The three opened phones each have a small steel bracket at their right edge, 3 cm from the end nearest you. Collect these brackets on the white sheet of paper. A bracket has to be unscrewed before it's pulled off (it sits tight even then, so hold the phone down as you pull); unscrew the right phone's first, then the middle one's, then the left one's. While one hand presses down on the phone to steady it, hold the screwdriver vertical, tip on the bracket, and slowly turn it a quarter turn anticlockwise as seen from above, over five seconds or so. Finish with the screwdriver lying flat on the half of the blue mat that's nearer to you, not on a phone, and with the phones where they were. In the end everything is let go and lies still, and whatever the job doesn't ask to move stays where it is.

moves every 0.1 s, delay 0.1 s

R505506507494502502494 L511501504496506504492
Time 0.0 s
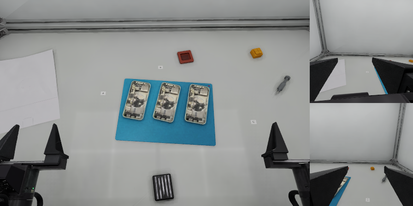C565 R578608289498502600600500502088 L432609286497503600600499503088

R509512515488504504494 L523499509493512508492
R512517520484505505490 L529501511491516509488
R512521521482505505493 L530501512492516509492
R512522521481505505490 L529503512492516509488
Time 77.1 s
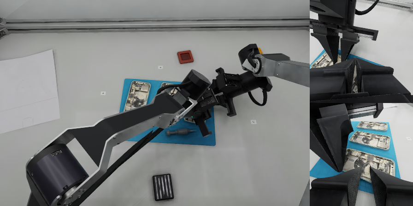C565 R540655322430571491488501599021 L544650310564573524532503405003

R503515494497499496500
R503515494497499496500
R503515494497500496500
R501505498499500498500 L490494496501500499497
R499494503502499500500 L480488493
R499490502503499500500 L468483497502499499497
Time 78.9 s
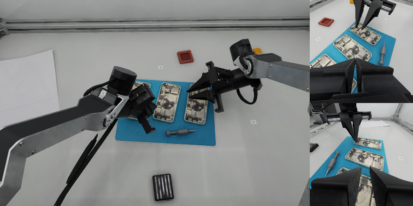C565 R525647324418557495490495599021 L497647312556575535549503413003

R481506501499499506500 L463493506502493499497
R481507501499499506500 L462494505502493499497
R488505500499499504500 L462494505502493500497
R494503499 L462492506502492500497
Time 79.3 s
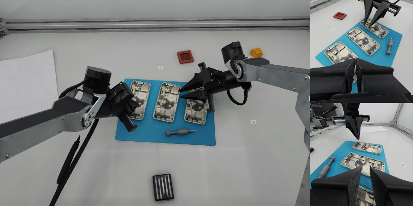C565 R519649325414550493489495599021 L482647314552575540558503418003

R498501500 L463493506502492500497
L462494505502492500497
L462495505502492500497
L462494505502492500497
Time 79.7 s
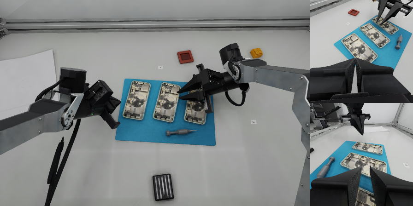C565 R519649324414550493489496599021 L468647316547575546567503426003

L463494505502492500497
L462495505502492500497
L462495505502492500497
L462495505502492500497
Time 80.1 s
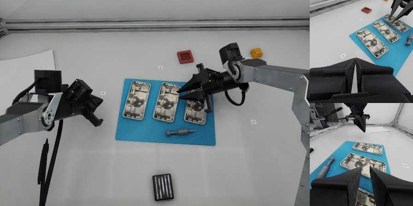C565 R519649325414550493489495599021 L453647317542575551575503434003

L462495505502492501497
L462496506502491501497
L462496506502492500497
L462497506502492500497
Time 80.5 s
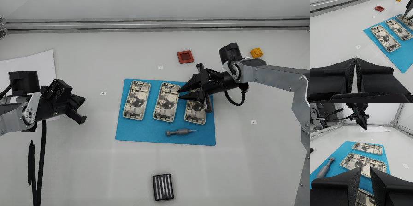C565 R519649325414550493489495599021 L439647319535575556582504443003

L462499506501492501497
L462502506500492501497
L462502506500493500497
L462502506501493500497
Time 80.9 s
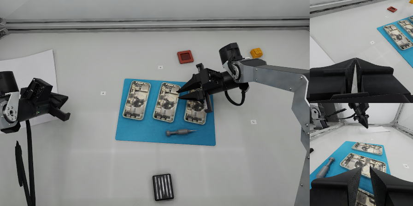C565 R519649325414550493489495599021 L424648320529575559588504452003

L461502506501493500497
L461502506501493500497
L461502506500493501497
L464504506500494501497
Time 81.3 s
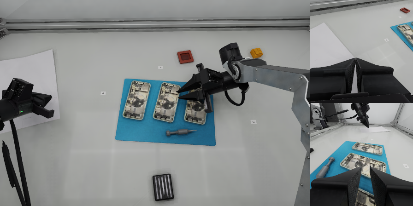C565 R519649325414550493489495599021 L409650322523575562592503462003

L469505506501496500497
L474504505501497500497
L478503504501497501497
L482501504
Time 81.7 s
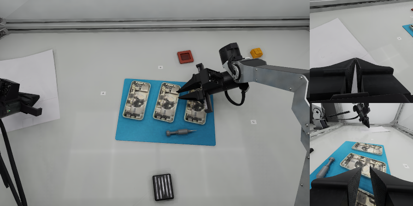C565 R519649325414550493489495599021 L399652323520575563594503467003

L489500503
L495503502500499500497
L498506501499500499497
L499508501
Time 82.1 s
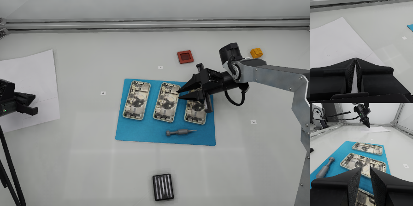C565 R519649325414550493489495599021 L397654323519576562595503468003

L498506501499500499497
L498505501
L498505502499500500497
L498504501
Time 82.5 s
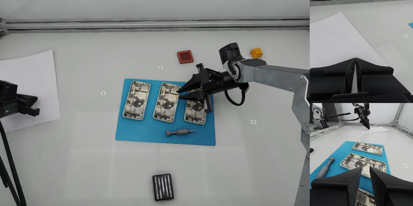C565 R519649325414550493489495599021 L397656323520577561595501468003

L498502502
hold
hold
L499499501
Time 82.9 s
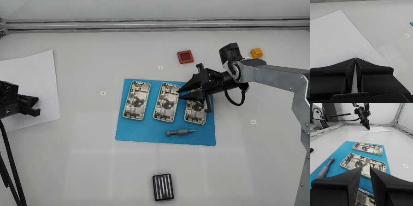C565 R519649325414550493489495599021 L397657323521577560595500468003

L499499501
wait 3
L499499501500500500514
L499499501500500500512
L500500500500500500509
hold
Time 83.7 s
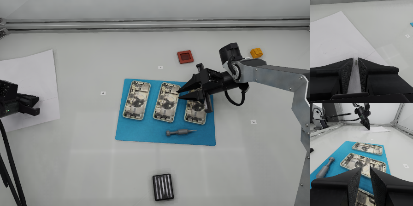C565 R519649325414550493489495599021 L397657324520577561595501468014

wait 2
L500496500
L500493500501500501500
L499483497504500502500
L498473495506500504500
L511473495505503503500
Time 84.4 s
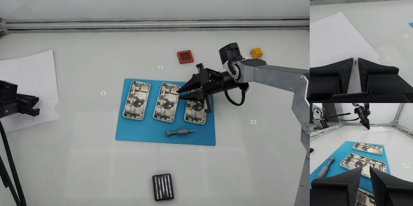C565 R519649325414550493489495599021 L396653323519576562595503468014

L526481495503506502500
L538488495501509500500
L540490494500510500500
L539491495501510500500
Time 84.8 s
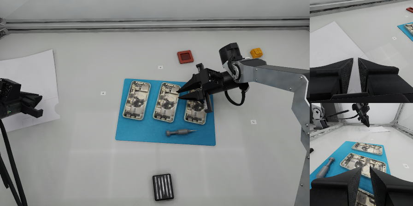C565 R519649325414550493489495599021 L407649321524575562591505459014

L539491495501510500500
L539492495501510500500
L538492495501510500500
L538493495501511500500
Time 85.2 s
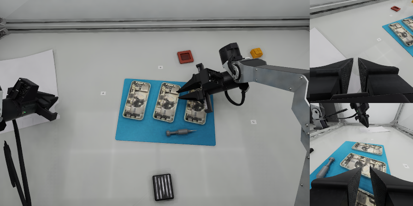C565 R519649325414550493489495599021 L422647320532575558585505448014

L539494495501511500500
L539494495501511500500
L539494495501511500500
L538494495501511500500
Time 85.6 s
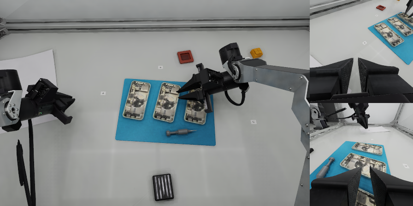C565 R519649325414550493489495599021 L436647318540575553576504436014

L538495494501512500500
L538495494501512500500
L538495495501512500500
L538495495501512500500
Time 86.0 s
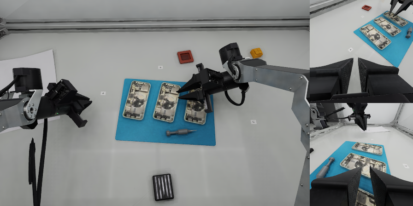C565 R519649325414550493489495599021 L451647316548575546565504425014

L538496495500512500500
L538497496500512499500
L538499496500511499500
L538502495500511500500
